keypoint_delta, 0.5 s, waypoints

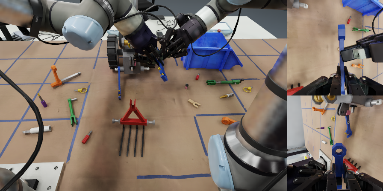R 71 328 548, -77 58 -28, 57 81 12, 18. L 64 333 508, 57 82 12, 82 -57 2, 9. Camera 562, 1 70 71, 100 -1 0

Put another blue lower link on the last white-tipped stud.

R500499501491489497509513501 L500501501493504498507494498
